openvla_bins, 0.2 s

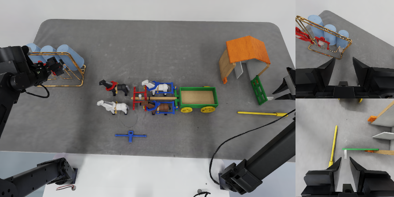R 540 -12 700, -36 38 85, -6 -92 38, 23. L -352 -111 636, 4 -34 94, 91 -37 -17, 52. Camera 717, -2 -43 -90

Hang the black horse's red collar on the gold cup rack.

128 128 128 128 128 128 65 139 129 129 116 122 154 144
